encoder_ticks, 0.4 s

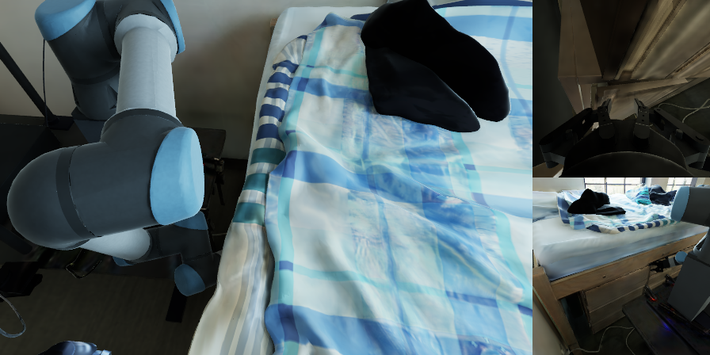R joints -251 -1 108 -161 -37 -43, 412 -174 -378, 63 60 -49, -35 -34 -87, 46. Camera 443 -570 483, -6 61 -79, 100 9 0
-806,2041,3273,221,1623,1557,46

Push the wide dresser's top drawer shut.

-789,2057,3274,157,1649,1618,46
